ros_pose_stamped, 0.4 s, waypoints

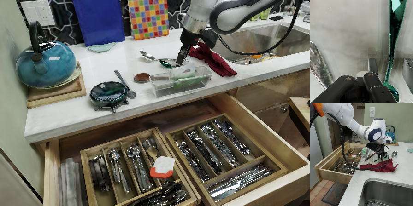R 743 -202 18, 25 -6 -97, 27 96 1, 31. Camera 777 587 442, 8 -77 -63, -100 -9 -1
pose: {position: {x: 0.7430, y: -0.2024, z: 0.0181}, orientation: {x: 0.136, y: 0.982, z: -0.015, w: 0.128}}
gripper: {position: 0.0308}

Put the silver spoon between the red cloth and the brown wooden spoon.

pose: {position: {x: 0.7307, y: -0.1977, z: 0.0894}, orientation: {x: 0.135, y: 0.982, z: -0.017, w: 0.128}}
gripper: {position: 0.0512}
